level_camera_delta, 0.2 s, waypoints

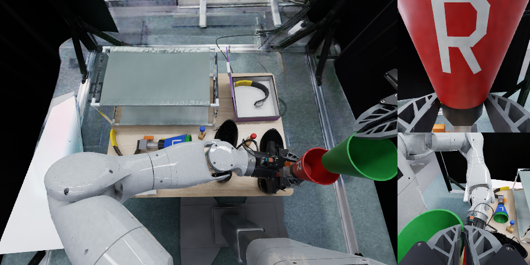R 291 312 108, -80 53 -29, -23 18 96, 5. L 299 553 67, 97 20 -11, -11 0 -99, 45. Camera 792, 0 95 32, 100 0 0

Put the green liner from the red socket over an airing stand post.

R499499500500500500495 L500500500500500500462
